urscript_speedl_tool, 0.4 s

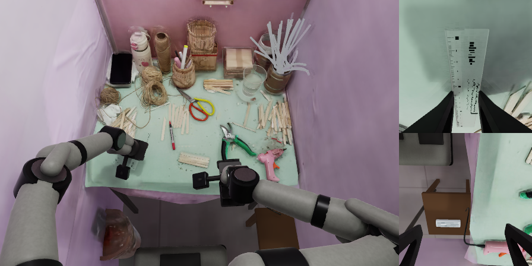R 106 845 233, -1 100 -2, -6 2 100, 89. L -210 981 408, 7 97 24, -96 0 28, 26. Camera 994, 2 89 45, 100 -2 0

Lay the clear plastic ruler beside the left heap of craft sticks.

speedl(in_tool([0.000, 0.000, 0.000, 0.00, 0.00, 0.00]), a=5) # right
rq_move(2) # right
speedl(in_tool([-0.055, 0.002, -0.027, 0.09, 0.00, 0.29]), a=5) # left
rq_move(197) # left
